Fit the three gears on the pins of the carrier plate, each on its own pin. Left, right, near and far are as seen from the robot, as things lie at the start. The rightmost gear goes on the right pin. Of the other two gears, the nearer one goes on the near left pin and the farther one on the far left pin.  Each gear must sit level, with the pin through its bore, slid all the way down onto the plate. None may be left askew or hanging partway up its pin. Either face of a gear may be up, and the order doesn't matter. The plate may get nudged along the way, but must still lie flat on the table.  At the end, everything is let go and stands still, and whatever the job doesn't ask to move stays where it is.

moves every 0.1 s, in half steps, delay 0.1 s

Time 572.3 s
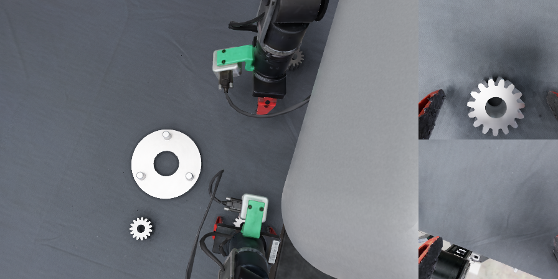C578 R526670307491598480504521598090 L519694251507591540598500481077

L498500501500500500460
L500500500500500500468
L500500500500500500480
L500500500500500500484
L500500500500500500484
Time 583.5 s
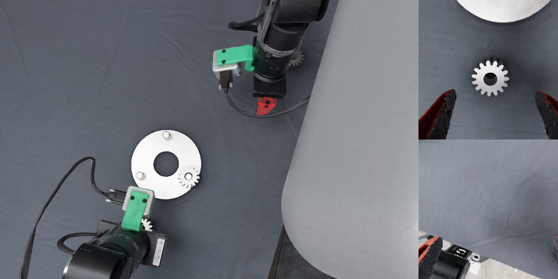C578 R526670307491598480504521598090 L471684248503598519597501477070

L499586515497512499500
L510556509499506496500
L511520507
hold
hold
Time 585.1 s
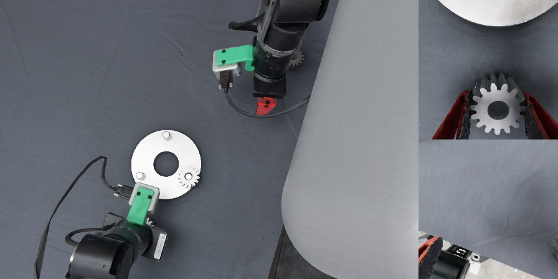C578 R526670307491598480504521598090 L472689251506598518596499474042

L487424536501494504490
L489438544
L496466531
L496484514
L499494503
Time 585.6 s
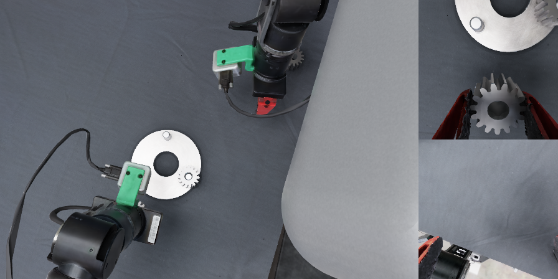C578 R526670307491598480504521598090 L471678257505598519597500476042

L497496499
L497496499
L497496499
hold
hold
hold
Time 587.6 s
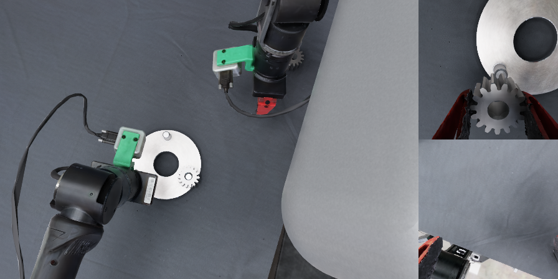C578 R526670307491598480504521598090 L469684272504598518598500478042

L504504505
L501502504
L501502504
L503502503
L503502503
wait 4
L501502502
L501504504
L502506506
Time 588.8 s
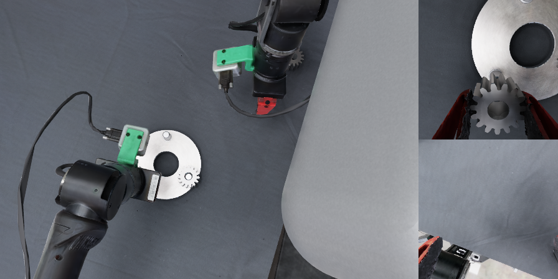C578 R526670307491598480504521598090 L469684273504598518598500478042

L504504505
L504504505
L502504506
L501504504
L501504502
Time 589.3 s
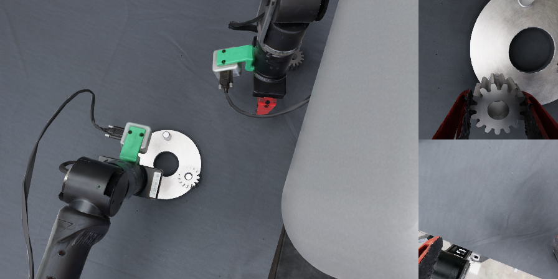C578 R526670307491598480504521598090 L470685274504598518597500478042

L500506500
L500508500
L500510500
L502510499
L500510500
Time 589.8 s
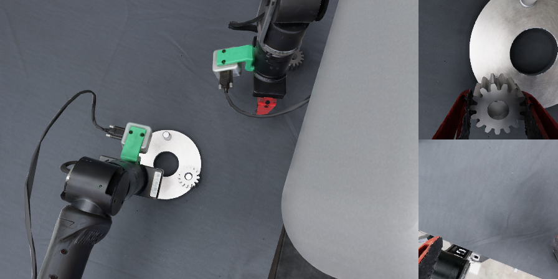C578 R526670307491598480504521598090 L470687274504598519598500478042

L502510499
L502506499
L502506499
L500508500
L499510498
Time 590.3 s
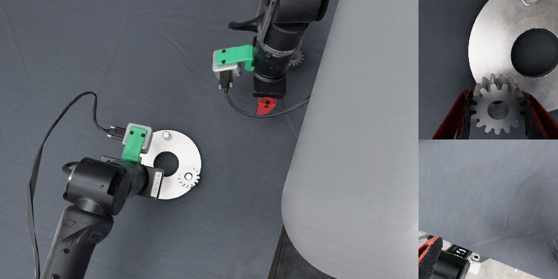C578 R526670307491598480504521598090 L470689274504598518598500478042

L500508500
L500508500
L500508500
L502508499
L500508500
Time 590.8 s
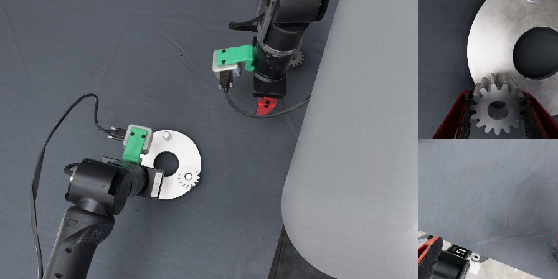C578 R526670307491598480504521598090 L470690274504598518598500478042

L500508500
L500508500
L500508500
L501508502
L501510502
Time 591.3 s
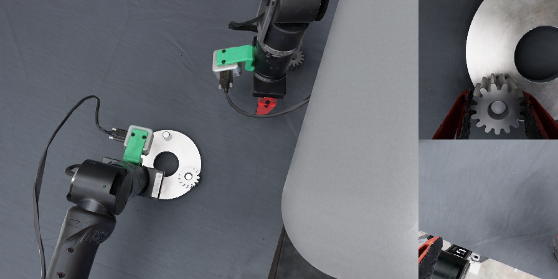C578 R526670307491598480504521598090 L469692274504598518598500478042

L502508499
L502504499
hold
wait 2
L500502500500498500529
L500500500500498500529
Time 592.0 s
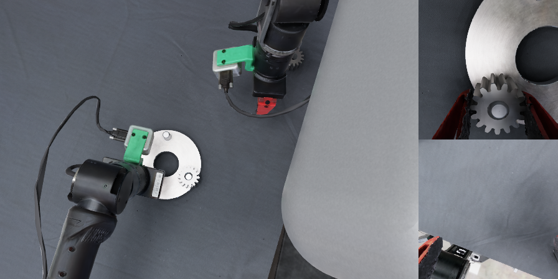C578 R526670307491598480504521598090 L469693275503598519598501478049

L499500498498500501521
L501498497
L501476497
L499456498
L487432473
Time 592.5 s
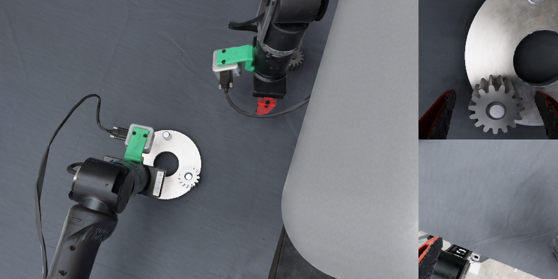C578 R526670307491598480504521598090 L471690275504598519598500478069

L475418445
L460420414
L450424397
L451428392
L450428390499494503500
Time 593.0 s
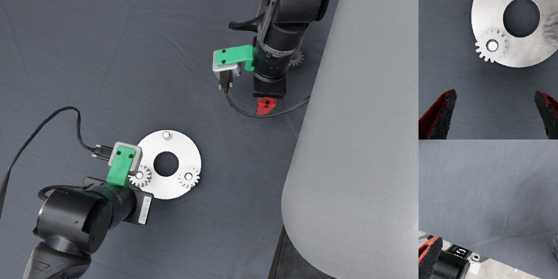C578 R526670307491598480504521598090 L467674261505598518597500476069

L454430395501494502500
L456432401501494502500
L464444419499494503500
L470454436499494503500
L483474463
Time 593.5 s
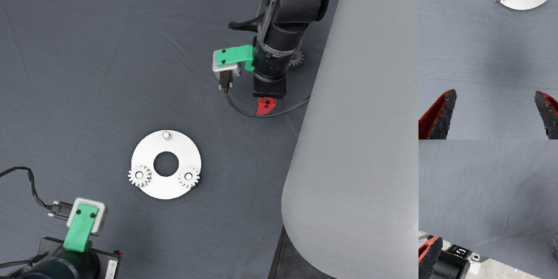C578 R526670307491598480504521598090 L458659240504598518597500477069

L494488481
L501498491
L503500495
L503500497
L503500495
L501500497
hold
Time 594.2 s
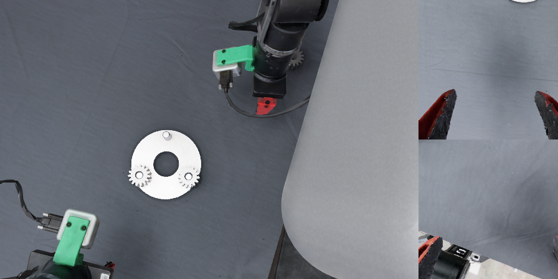C578 R526670307491598480504521598090 L457657238503598519598501478069

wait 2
R501504504
R507512515499496503500
R518524528500492506500
R532536546503492508500
R548542560506488506500
R558544571511486507500
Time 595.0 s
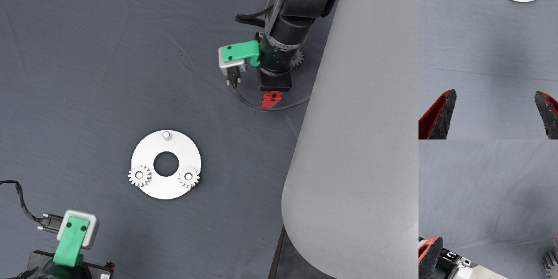C578 R529675314486597480492519598090 L457657238504598518598501478069

R566542581515484506500
R574536582516482505500
R574528581520482504500
R571518571519484500500
R558510554515488499500
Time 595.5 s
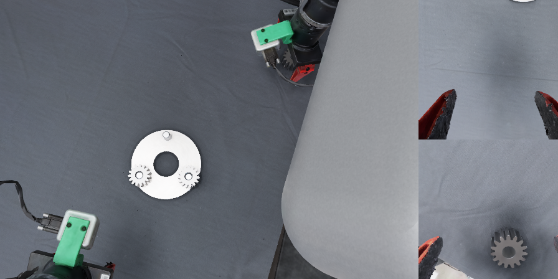C578 R543683332481598490473504596090 L457657238504598518598501478069

R539506535510492499500
R522502516506498498500
R508500504
hold
hold
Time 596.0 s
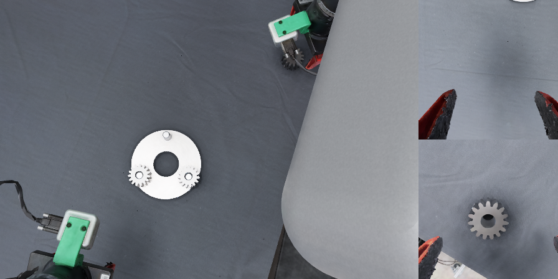C578 R548684336482598495470500595090 L457657238504598518598501478069

hold
R494520496
R487560486
R488574477
R498546475
R501516485
R499502496
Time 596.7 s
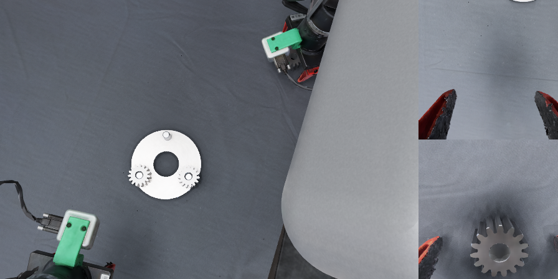C578 R546693333482598494469500595090 L457657238504598518598501478069

hold
hold
R499502503500500500480
R500502506500500500480
R499500504498500501460
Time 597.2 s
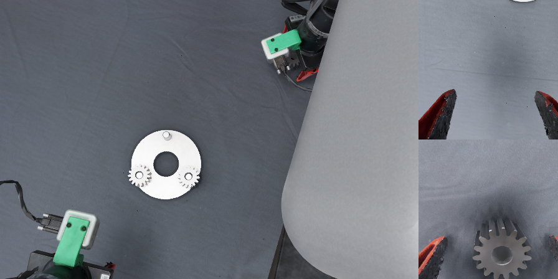C578 R546694333482598494470500595072 L457657238504598518598501478069

R499500504500500500460
R501500504502500499467
R501500502500500500485
R501500502500500500484
R501500502500500500484
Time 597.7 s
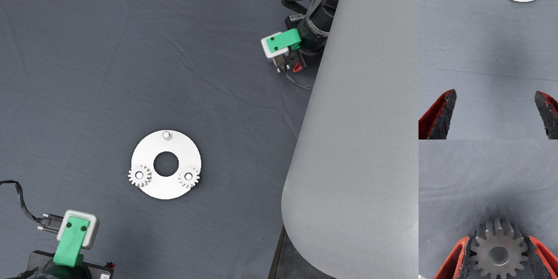C578 R546694334482598494470500595042 L457657238504598518598501478069

R501482502
R501464502
R488432496
R477414489
R457410479
R444416472500498506490
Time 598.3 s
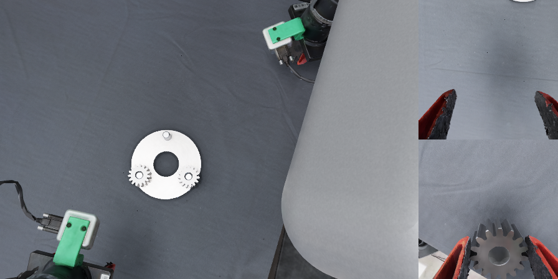C578 R545680334485599496472500596042 L457657238504598518598501478069

R445432468498496507490
R452446470498494507490
R473470482499496504490
R484486491499496504490
R496494495
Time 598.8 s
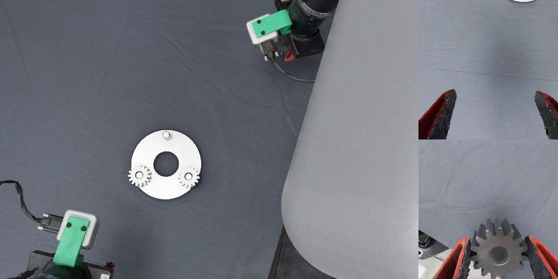C578 R537670329482598495471500596042 L457657238504598518598501478069

R499496496
R499496496
R499498496
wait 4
R491502499
R465512491
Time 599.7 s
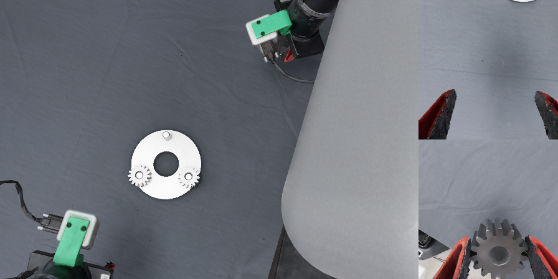C578 R536669329482598495470500595042 L457657238504598518598501478069

R432524479
R396532461
R374534441
R361530420
R360522404
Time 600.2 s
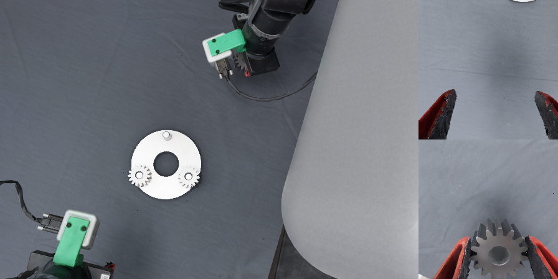C578 R513677321483598496472499596042 L457657238504598518598501478069

R367514393
R380504389
R401498396
R426494413
R455494441
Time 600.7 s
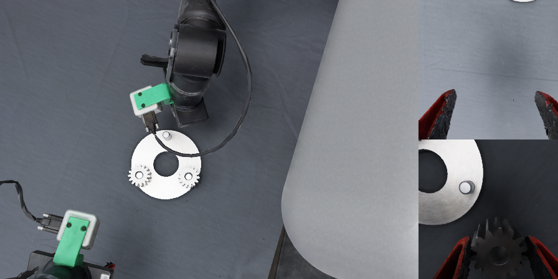C578 R487679299482598496471499596042 L457657238504598518598501478069

R480496471
R494498489
hold
hold
R497500503
R497500503
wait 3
R492510496
R484528491
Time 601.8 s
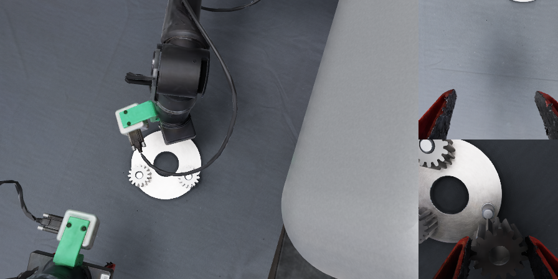C578 R484679296482598495470500596042 L457657238504598518598501478069

R485534488
R497522486
R503508490
R501502496
R501502496
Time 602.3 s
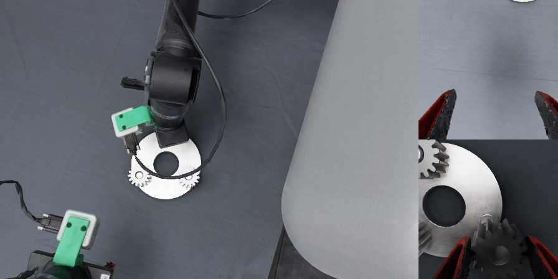C578 R482683295482598495471499596042 L457657238504598518598501478070

R501502496
hold
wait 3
R501502497
R500504494
R499506492
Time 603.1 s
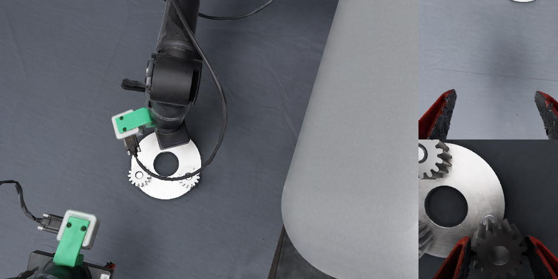C578 R482683294482598495470500595042 L457657238504598518598501478070

R501504496
R501504496
R501504496
R501502496
R502504499
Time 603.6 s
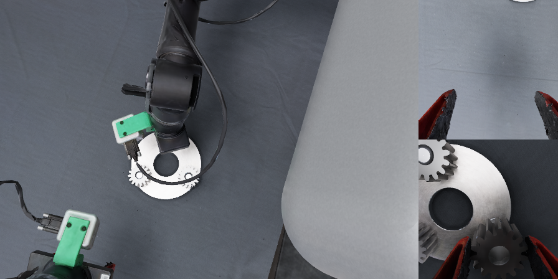C578 R482684292482598494470500595042 L457657238504598518598501478070

R501506502
R501510502
R501510502
R501510502
R501510502
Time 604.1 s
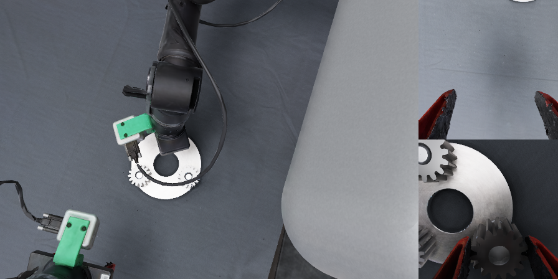C578 R482686292482598495470500595042 L457657238504598518598501478070

R503510501
R502508499
R502508499
R502510499
R502510499
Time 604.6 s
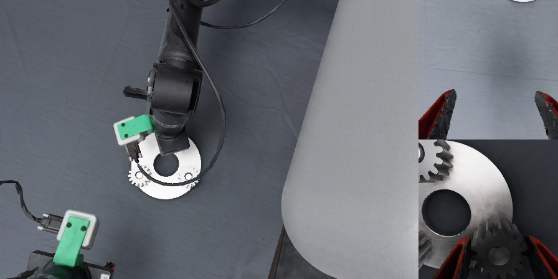C578 R482688292482598495470500595042 L457657238504598518598501478070

R502510499
R502510499
R502506499
R500506500
R500508500
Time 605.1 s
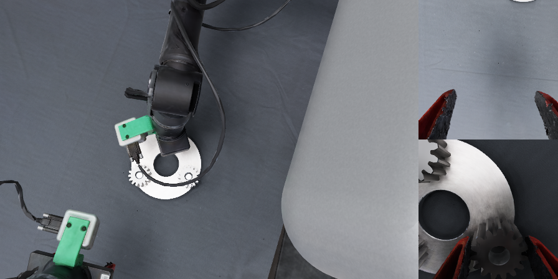C578 R482689292482598495470500595042 L457657238504598518598501478070

R500510500
R502510499
R501508497
R499508498
R500506500
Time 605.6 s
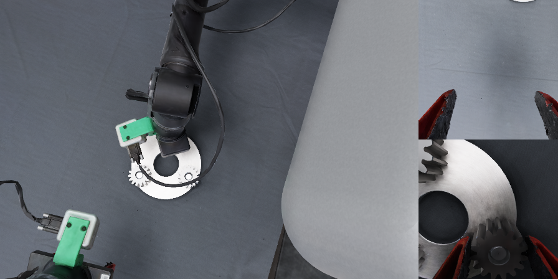C578 R482691292482598495470500595042 L457657238504598518598501478070

hold
hold
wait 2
R500502500500500500529
R500502500500500500529
R502500499500500500521
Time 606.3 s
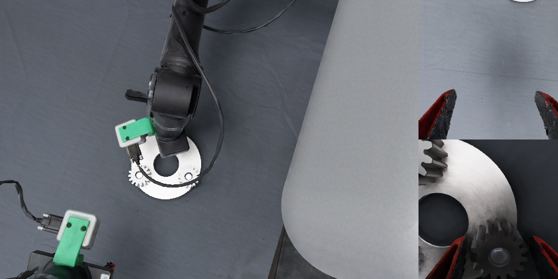C578 R481692292482598495470500595066 L457657238504598518598501478070

R502498499
R503478501
R503460501
R505434528
R512420553
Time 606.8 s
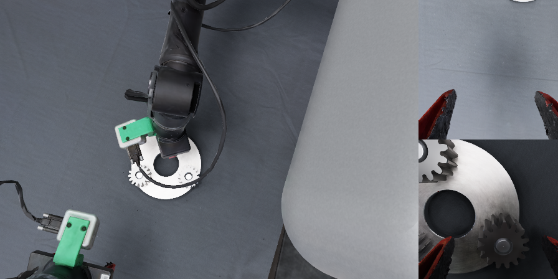C578 R483685291482598493468501595070 L457657238504598518598501478070

R515424582
R518434595
R517450583
R514460565
R507478538
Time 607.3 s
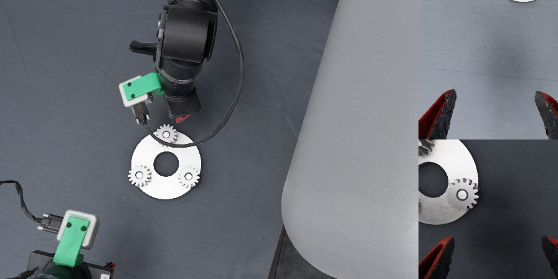C578 R487671307482598494469500595070 L457657238504598518598501478070

R501490516
R502498506
hold
hold
hold
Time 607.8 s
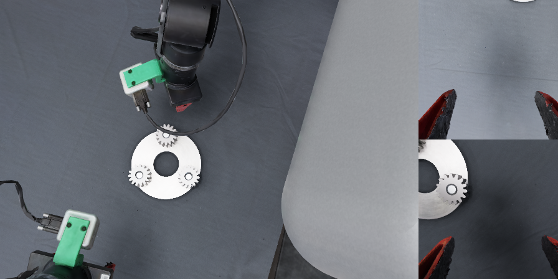C578 R487670309481598494469500595070 L457657238504598518598501478070

hold
hold
hold
hold
hold
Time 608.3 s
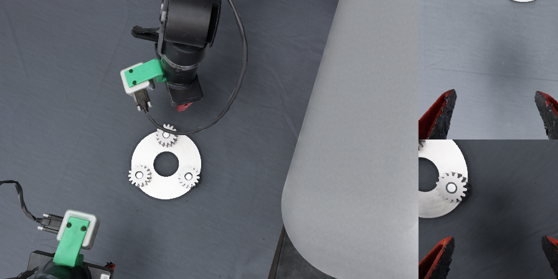C578 R488670309482598494470500595070 L457657238504598518598501478070

hold
hold
hold
hold
hold
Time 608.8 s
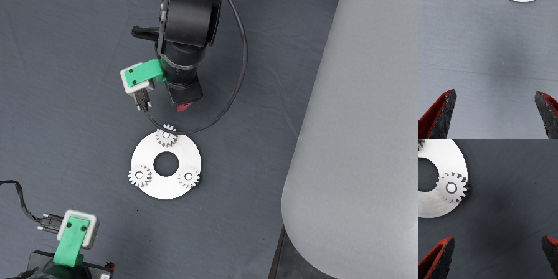C578 R488670309482598494470500595070 L457657238504598518598501478070

done
